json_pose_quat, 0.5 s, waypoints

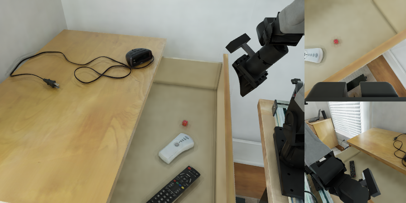R 101 -268 -24, 44 -22 -87, -48 -87 -2, 0. Camera 224 441 476, 20 -75 -63, -97 -25 0
{"arm": {"position": [0.101, -0.268, -0.024], "rotation": [0.052, 0.936, -0.245, 0.246], "gripper": 0.000}}

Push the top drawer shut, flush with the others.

{"arm": {"position": [0.105, -0.273, -0.055], "rotation": [0.060, 0.936, -0.226, 0.262]}}
